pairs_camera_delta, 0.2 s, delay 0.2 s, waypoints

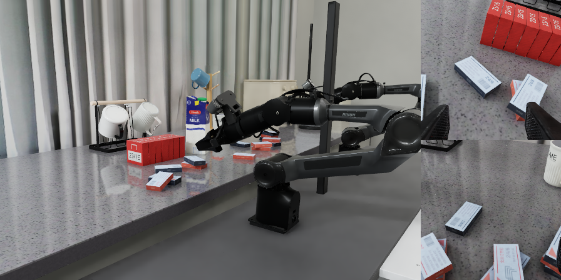R 296 -108 1330, -89 27 38, 34 -16 93, 100. L -7 1 902, -74 29 61, 50 -37 78, 61. Camera 261, 1 -98 -17

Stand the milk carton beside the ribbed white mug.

R: position x=-78 y=-24 z=-30 rotation rx=-2.0 ry=-0.1 rz=-6.8 | L: position x=-30 y=+2 z=-13 rotation rx=-1.7 ry=-11.9 rz=-22.6 grip=-1
